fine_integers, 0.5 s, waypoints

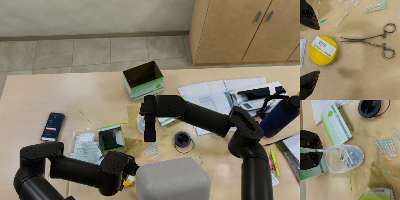R 519 51 167, 41 0 -91, 0 100 0, 5. L 250 157 34, -1 0 -100, -94 34 0, 92. Camera 2 36 1196, 49 2 -87, 2 -100 -1
51925,5113,16708,0,27227,61,461,24975,15746,3351,17953,-25702,-18,9240

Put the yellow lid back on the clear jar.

52315,6975,16767,8,27158,62,0,24963,15697,3327,17937,-25698,18,9205
